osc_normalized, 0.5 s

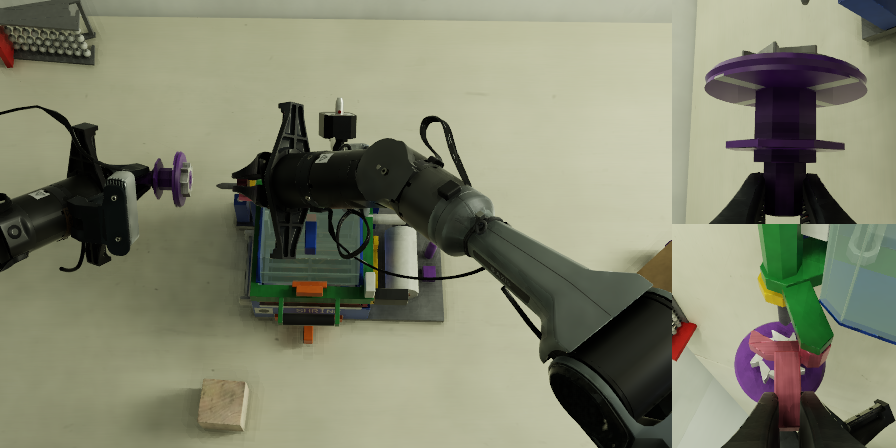R 368 78 158, 30 70 -64, -92 4 -39, 11. L 394 215 110, 65 -50 -57, -65 1 -76, 17. Camera 3 2 849, 42 -3 -91, 0 -100 4

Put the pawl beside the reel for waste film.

[0.000, 0.000, 0.000, 0.000, 0.000, 0.000, 1.00, 0.000, -0.073, -0.028, 0.000, 0.000, 0.000, 1.00]
